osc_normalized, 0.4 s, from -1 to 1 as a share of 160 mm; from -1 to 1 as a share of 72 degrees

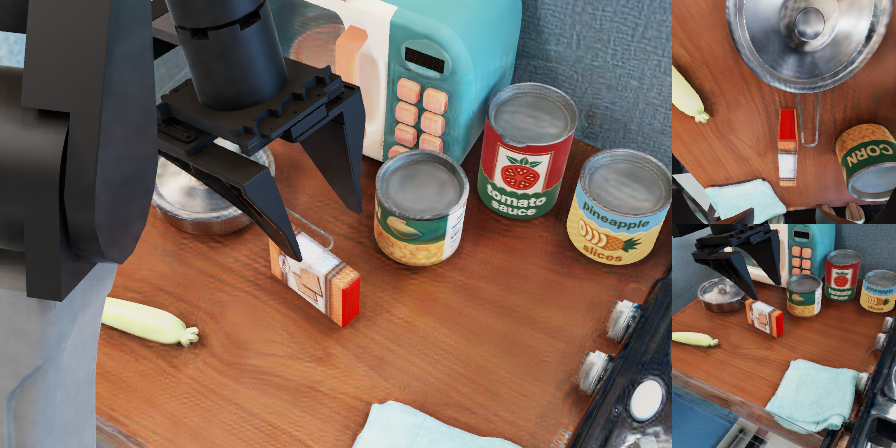R 338 56 95, -7 -28 -96, 98 -21 -1, 53. Camera 0 -162 584, 54 33 -78, 52 -85 0

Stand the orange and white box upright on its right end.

[0.017, -0.014, -0.214, 0.005, -0.012, 0.002, -0.44]
